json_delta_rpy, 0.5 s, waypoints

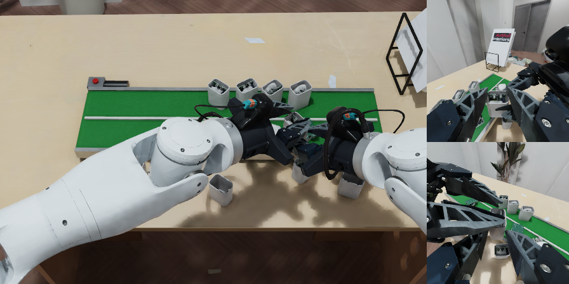R 526 -122 140, 64 51 -58, 62 -78 0, 30. L 533 -107 177, 59 -73 -35, -78 -62 -1, 34. Camera 3 -3 869, 57 4 -82, 4 -100 -2

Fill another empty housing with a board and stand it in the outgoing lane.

{"right": {"grip": 0.00}, "left": {"position": {"x": 6.8, "y": 0.3, "z": -3.0}, "grip": 0.09}}
